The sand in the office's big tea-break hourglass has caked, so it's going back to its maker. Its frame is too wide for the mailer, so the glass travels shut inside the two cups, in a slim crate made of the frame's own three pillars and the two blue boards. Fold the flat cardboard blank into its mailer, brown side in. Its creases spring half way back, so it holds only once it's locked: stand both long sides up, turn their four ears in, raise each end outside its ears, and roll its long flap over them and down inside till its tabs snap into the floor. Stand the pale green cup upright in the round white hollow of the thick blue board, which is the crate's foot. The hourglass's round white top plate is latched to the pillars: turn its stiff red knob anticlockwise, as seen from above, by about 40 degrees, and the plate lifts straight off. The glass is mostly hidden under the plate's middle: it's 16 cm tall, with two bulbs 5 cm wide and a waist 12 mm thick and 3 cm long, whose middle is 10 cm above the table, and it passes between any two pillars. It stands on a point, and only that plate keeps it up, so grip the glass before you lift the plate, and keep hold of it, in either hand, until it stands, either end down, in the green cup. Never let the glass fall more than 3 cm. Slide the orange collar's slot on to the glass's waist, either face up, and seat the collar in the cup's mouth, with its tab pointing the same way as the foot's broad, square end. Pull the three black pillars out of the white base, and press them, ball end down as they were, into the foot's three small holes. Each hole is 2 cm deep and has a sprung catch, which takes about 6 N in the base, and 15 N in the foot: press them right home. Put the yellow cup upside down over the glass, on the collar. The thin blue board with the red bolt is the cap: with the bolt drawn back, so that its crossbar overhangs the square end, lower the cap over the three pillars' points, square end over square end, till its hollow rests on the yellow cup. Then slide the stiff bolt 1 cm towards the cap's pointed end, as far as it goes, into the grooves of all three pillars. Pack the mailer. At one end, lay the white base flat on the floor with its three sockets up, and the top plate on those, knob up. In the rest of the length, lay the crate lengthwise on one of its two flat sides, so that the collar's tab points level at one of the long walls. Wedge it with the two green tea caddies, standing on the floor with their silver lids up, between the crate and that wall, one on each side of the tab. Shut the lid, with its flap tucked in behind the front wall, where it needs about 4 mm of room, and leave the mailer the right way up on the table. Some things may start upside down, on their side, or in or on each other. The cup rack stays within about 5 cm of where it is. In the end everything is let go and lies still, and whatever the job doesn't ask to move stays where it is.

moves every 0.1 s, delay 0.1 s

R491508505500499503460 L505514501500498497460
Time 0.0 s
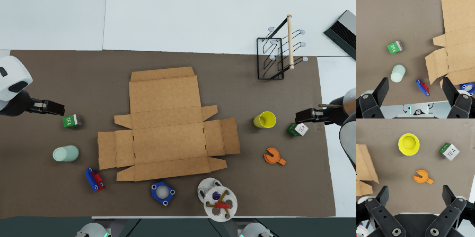C583 R611646262504600492600495495088e604585149 L408640270500600498599499488088e401586153

R481516510501498505460 L510527502500497494460
R472524515501498507460 L514540503500495493460
R467529518502497507460 L515548504501495492460
R466531519502497507460 L515550504501494492460
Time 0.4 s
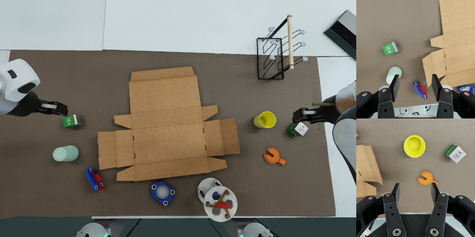C583 R605651265500600492600499497047e603585151 L411649271505600498599495490046e401586153

R474523514501498505460 L511537502501495494460
R475522513501499505465 L510535501501495494469
R473522515502499506481 L512536502501495494483
R469525517503499507493 L513541503501495493495
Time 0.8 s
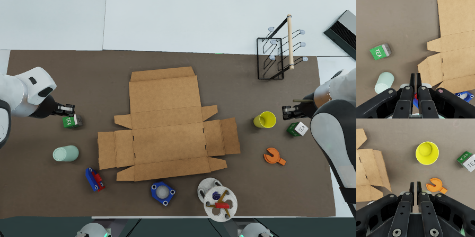C583 R597659269496600492600504499000e602587155 L414661272510599498599489494001e401586153

R475521513502499506500 L511534502501495495500
R475523513502499506500 L511536503501495494500
R473524514502499506500 L512538503501495494500
R470527516502499507500 L513543503501495493500
